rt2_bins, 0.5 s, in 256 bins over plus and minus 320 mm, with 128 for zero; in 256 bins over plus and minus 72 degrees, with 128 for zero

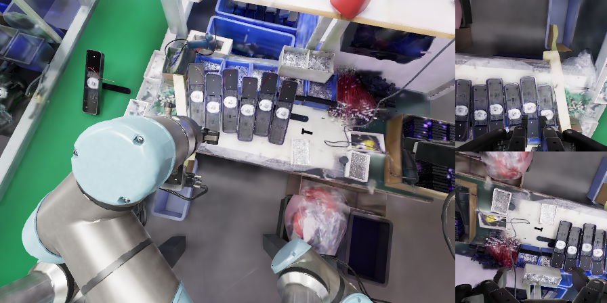R 376 -365 423, 46 0 -89, -2 100 -1, 87. L 448 74 299, 43 -7 -90, 17 99 1, 17. Camera 283 8 746, 24 -3 -97, -2 -100 2

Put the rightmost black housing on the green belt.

0 128 128 128 128 128 128 2 144 82 102 128 130 125 204
